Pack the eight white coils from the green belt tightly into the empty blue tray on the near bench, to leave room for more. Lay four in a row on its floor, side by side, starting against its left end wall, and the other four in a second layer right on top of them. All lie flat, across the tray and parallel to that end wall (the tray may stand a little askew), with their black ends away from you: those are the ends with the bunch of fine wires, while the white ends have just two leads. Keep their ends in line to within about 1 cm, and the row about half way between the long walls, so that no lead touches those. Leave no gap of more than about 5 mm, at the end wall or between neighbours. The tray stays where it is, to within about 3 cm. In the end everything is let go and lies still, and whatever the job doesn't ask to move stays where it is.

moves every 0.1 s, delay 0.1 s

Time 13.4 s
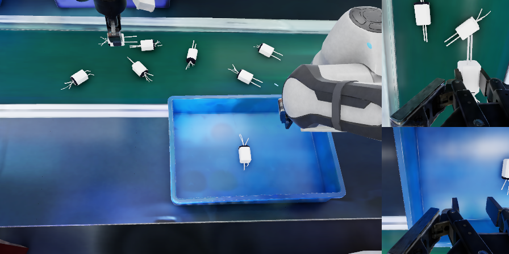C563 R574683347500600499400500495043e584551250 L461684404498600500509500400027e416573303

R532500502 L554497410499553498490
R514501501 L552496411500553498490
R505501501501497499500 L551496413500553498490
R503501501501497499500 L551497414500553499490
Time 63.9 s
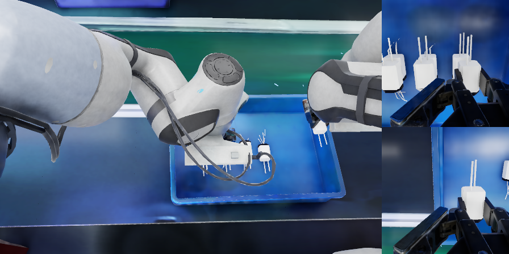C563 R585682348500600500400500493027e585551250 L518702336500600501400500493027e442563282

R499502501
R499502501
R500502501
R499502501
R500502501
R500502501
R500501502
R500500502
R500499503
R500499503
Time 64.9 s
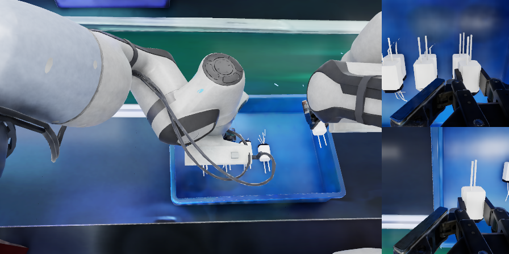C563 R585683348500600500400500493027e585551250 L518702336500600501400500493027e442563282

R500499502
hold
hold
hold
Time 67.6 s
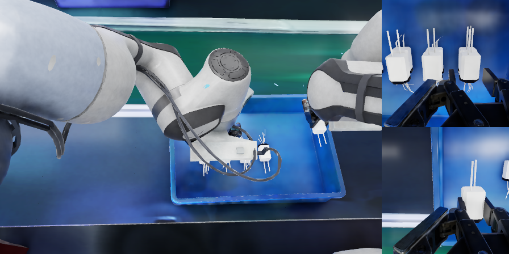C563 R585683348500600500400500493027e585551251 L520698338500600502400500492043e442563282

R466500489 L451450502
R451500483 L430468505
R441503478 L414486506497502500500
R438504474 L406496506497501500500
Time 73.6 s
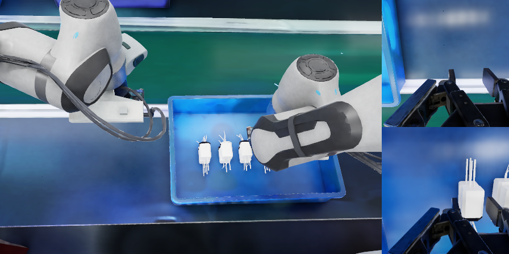C563 R559706341500600500400500493042e580552271 L465683347500600500400500493043e424551257

R502484498
R502474498500501500500
R503466496500503500500
R506469493499516500500
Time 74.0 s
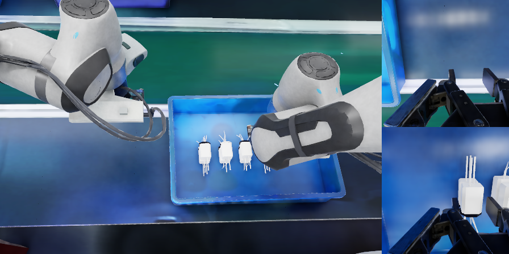C563 R559704342500600500400500493042e580552269 L465683347500600500400500493043e424551257

R509476490499528500500
R514484486498546500472
R518491483497558500472
R520495480496566501472
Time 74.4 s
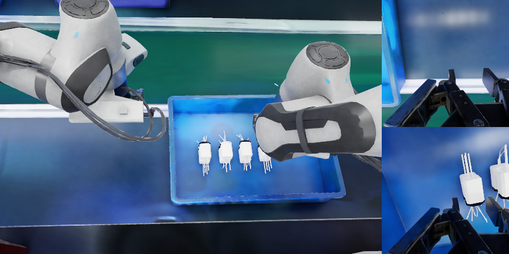C563 R562698342501600500402501522034e581551262 L465683347500600500400500493043e424551257

R521495480496569501488
R521495480496570501500
R520493481496570502500
R518494482497562502500
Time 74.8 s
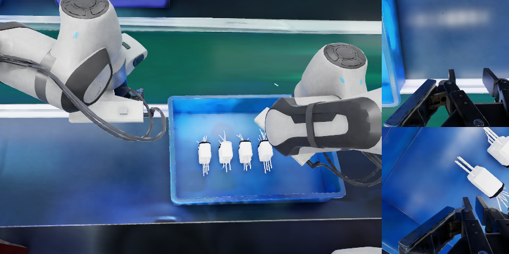C563 R568699339499600496439502579014e581551260 L465683347500600500400500493043e424551257

R515495483498555502500
R509505485499538501500
R504514487499524501500
R500521490500513501500
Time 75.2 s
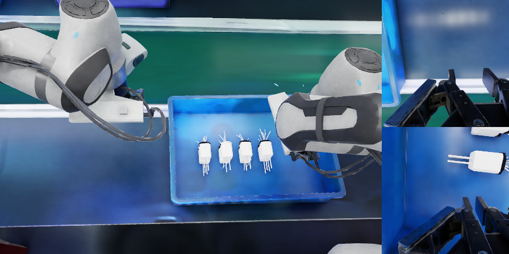C563 R573700337496600495484504599014e580551259 L465683347500600500400500493043e424551257

R498527493500508501500
R496524495499506502500
R495519496499505502500
R496512497499504502500
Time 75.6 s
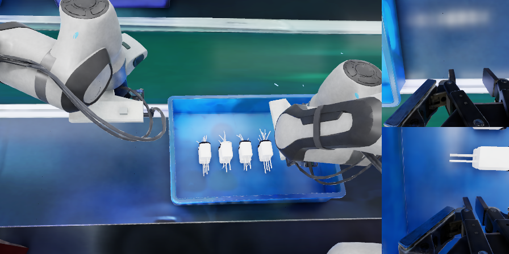C563 R574705335496600496489503599014e581551263 L465683347500600500400500493043e424551257

R496506499499504501500
R496502499499503501500
R496501500500503501500
R497501500
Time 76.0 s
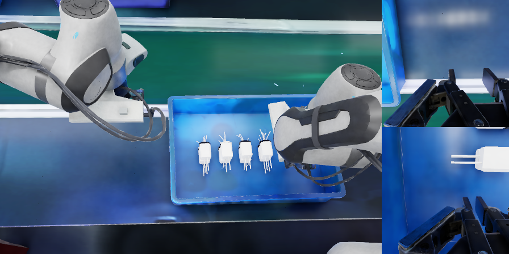C563 R574707335495600496491504599014e581551266 L465683347500600500400500493043e424551257

R497501500
R498501500
R498501500
R498501500
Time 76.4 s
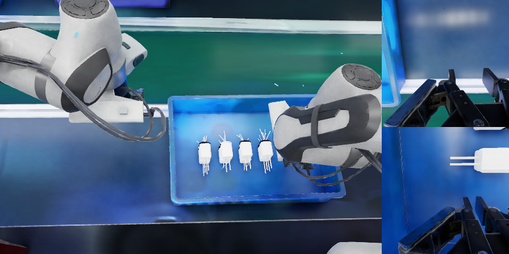C563 R573707335495600496493504600014e581551266 L465683347500600500400500493043e424551257

hold
R497503503
R495506507
R491510512
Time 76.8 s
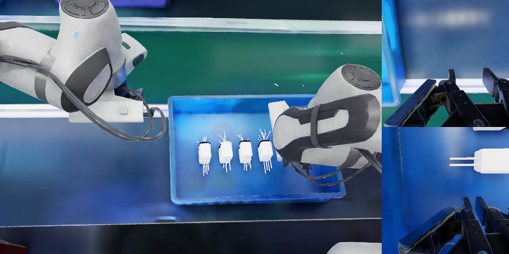C563 R573707335494600496493503600014e581551267 L465683347500600500400500493043e424551257

R489514517
R490515517
R492514516
R496510511
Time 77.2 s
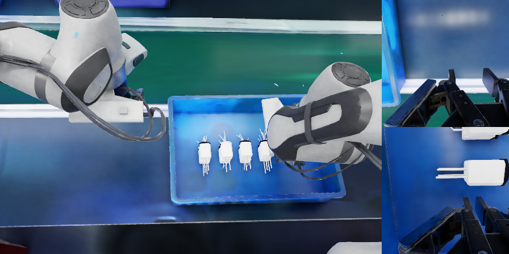C563 R569710339494600497494503600014e582553273 L465683347500600500400500493043e424551257

R500506506
R503502503
R505500501
R505498501
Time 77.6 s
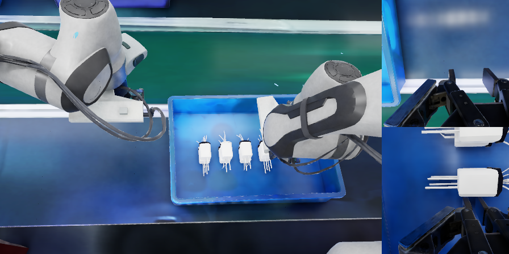C563 R567712341493600496494504600014e583554279 L465683347500600500400500493043e424551257

R506498501
R506498501
R505498501
R504498500
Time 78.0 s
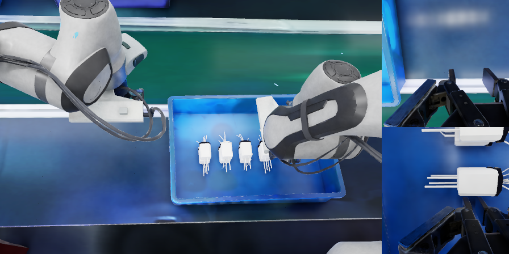C563 R568712341494600496493504600014e583554279 L465683347500600500400500493043e424551257

R501499500
R496499499
R491499499
R483499499
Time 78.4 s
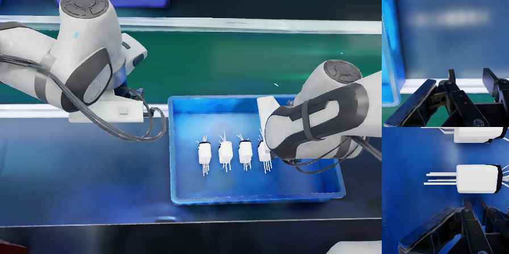C563 R569712341494600496493504600014e583554279 L465683347500600500400500493043e424551257

R476499498
R470499497
R468499497
R468500497
